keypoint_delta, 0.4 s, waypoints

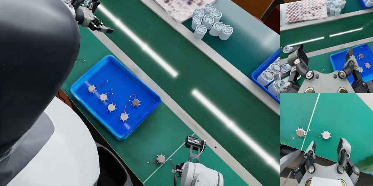R 184 912 49, 5 98 17, 96 0 -29, 75. L -134 724 608, 72 57 39, 48 -1 -88, 121. Camera 967, 0 93 37, 100 0 0

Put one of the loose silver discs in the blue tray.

R497513501500500500500500500
